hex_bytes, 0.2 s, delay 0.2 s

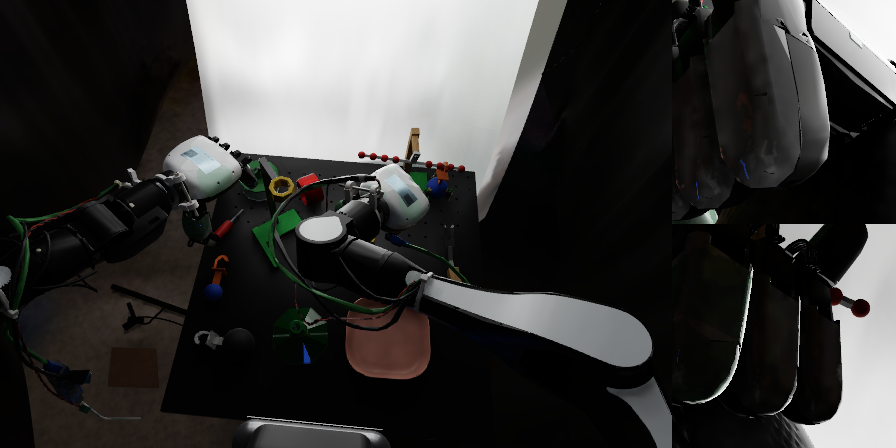R 50 638 404, -39 63 67, -87 -1 -49, 30, tips 39 99 70, 40 44 75, 24 75 5, 40 72 -8, 55 71 -20. L -172 646 409, 36 93 -2, 54 -19 82, 95, tips 11 -132 82, 13 -12 86, 14 -73 18, 31 -74 7, 48 -74 -3. Camera 740, 1 86 51, 100 -1 0

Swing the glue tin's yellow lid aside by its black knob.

8518048478067FF7F79CB800800800800800800800800800800800800800800800800800800800800800000800800800800800800800800800800800800800800800
